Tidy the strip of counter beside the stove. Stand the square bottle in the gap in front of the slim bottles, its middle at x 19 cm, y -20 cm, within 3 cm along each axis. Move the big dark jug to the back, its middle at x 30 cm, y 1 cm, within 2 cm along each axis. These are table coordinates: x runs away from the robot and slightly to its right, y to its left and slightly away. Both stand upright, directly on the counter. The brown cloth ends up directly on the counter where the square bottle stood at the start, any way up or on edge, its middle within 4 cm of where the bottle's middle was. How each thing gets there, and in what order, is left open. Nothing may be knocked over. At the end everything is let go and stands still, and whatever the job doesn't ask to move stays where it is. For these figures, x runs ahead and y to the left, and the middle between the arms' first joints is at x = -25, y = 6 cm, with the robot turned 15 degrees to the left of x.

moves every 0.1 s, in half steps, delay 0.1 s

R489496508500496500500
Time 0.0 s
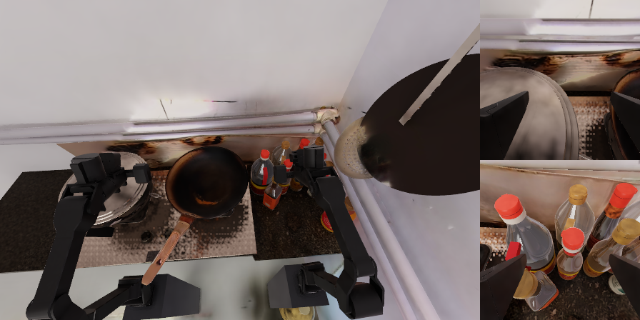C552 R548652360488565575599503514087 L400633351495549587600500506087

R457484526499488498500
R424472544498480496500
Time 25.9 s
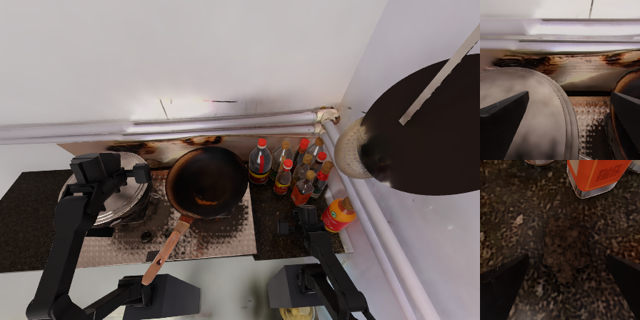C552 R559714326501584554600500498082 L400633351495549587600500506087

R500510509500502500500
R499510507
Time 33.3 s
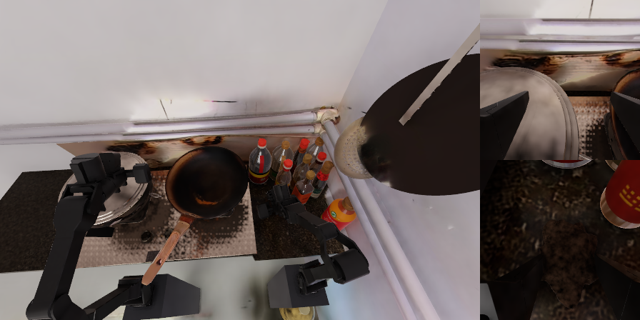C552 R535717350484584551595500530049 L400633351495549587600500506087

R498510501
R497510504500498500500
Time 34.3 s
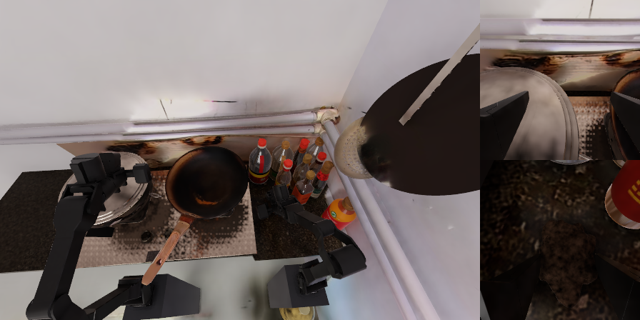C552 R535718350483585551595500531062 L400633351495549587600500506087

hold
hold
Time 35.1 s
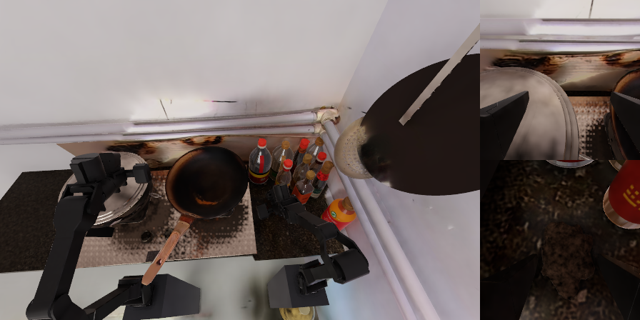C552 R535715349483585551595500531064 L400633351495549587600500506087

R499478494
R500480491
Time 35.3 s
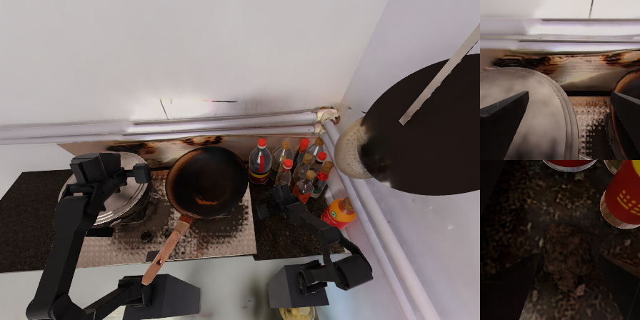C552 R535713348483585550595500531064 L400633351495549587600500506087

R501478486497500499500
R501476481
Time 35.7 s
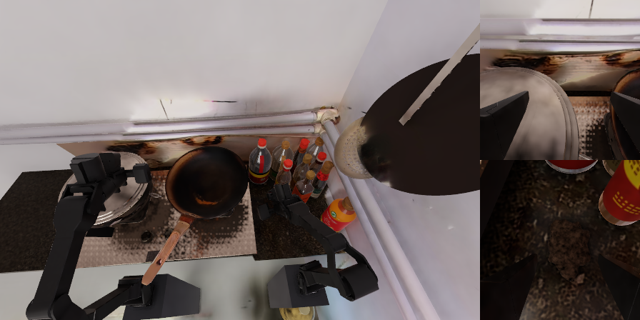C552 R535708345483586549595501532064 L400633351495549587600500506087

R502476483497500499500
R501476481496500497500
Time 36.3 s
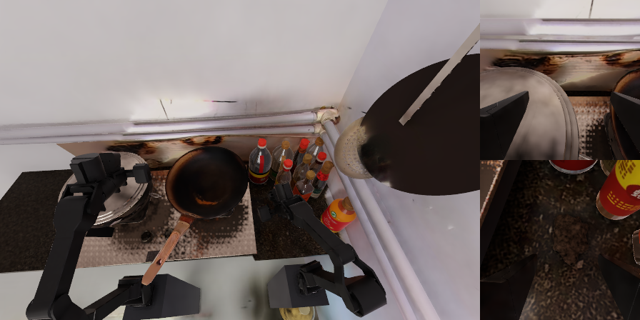C552 R535703340484587547595500532064 L400633351495549587600500506087

R500480484
R501488493
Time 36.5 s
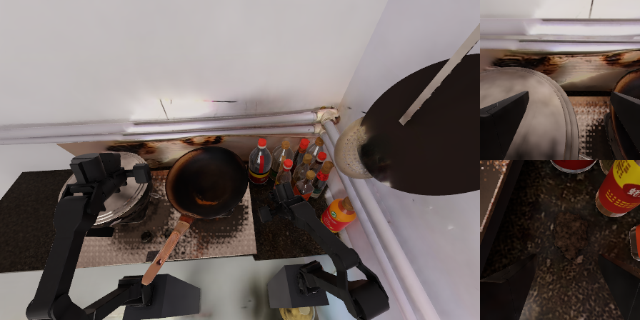C552 R535700339484587546595500532064 L400633351495549587600500506087

hold
hold
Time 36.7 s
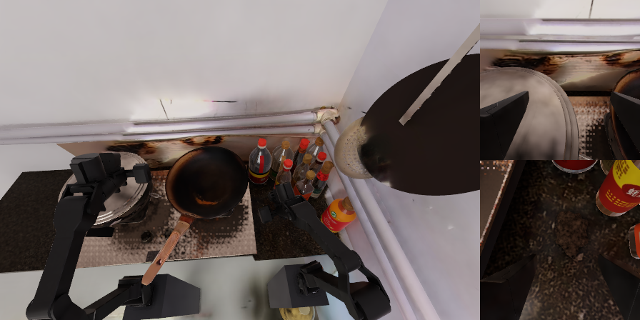C552 R535699338484587546595500532064 L400633351495549587600500506087

hold
hold
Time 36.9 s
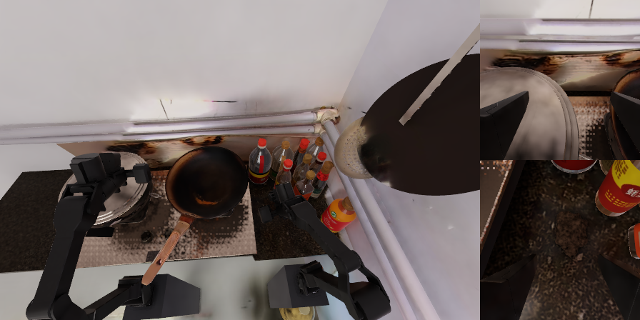C552 R535699338484587546595500532064 L400633351495549587600500506087

hold
hold
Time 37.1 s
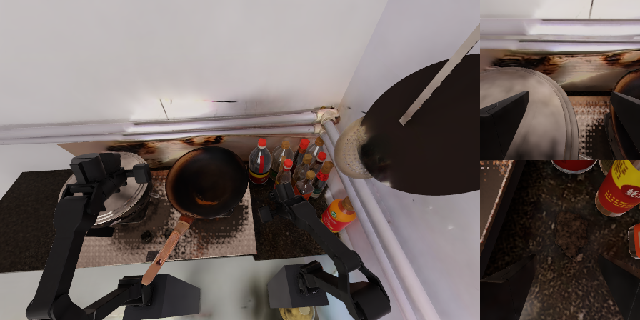C552 R535699338484587546595500532064 L400633351495549587600500506087

hold
hold
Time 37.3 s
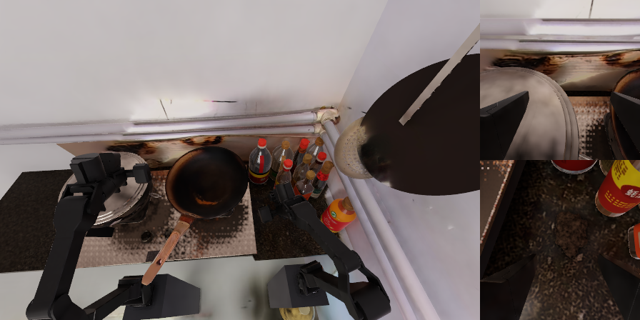C552 R535699338484587546595500532064 L400633351495549587600500506087

hold
hold
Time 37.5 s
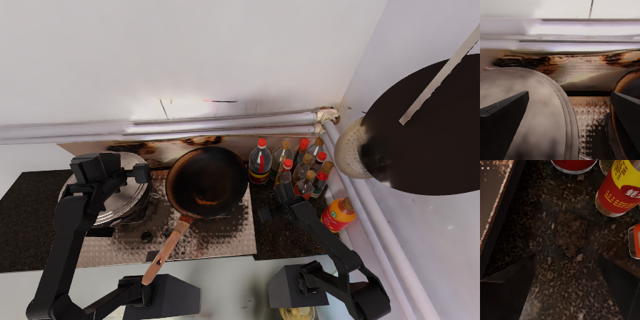C552 R535699338484587546595500532064 L400633351495549587600500506087

hold
hold
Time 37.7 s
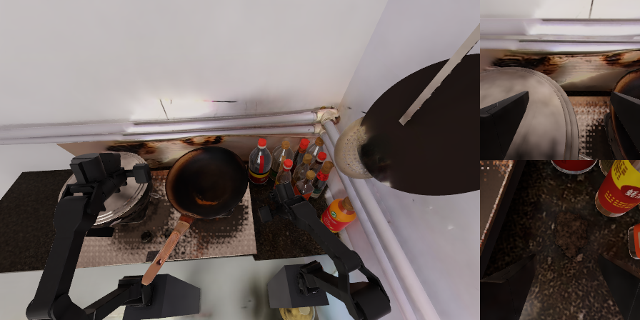C552 R535699338484587546595500532064 L400633351495549587600500506087

hold
hold
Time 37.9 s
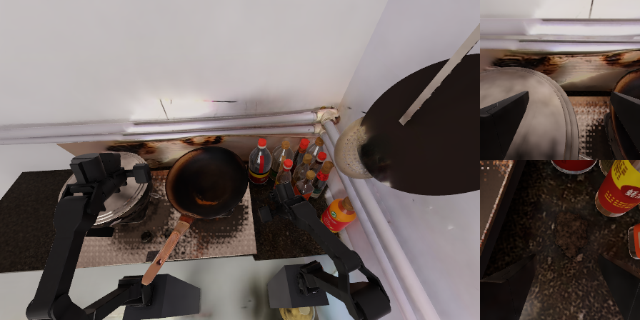C552 R535699338484587546595500532064 L400633351495549587600500506087

done
